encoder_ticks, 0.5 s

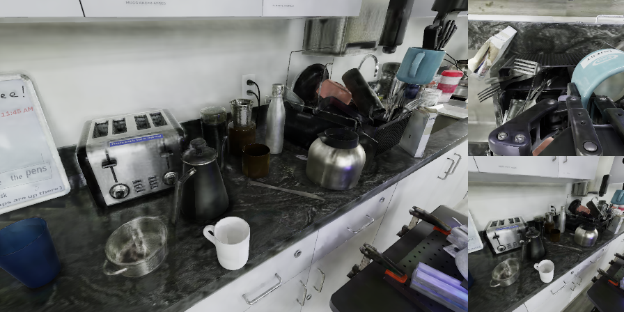R joints -6 -37 -17 -134 -9 102 -21, 339 -174 341, 5 0 -100, -1 100 0, 10. Camera 45 633 434, 75 -44 -49, -52 -85 -3
1974,1631,1859,521,1949,3211,1809,10

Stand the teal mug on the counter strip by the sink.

1950,1776,1761,641,1905,3231,1702,0
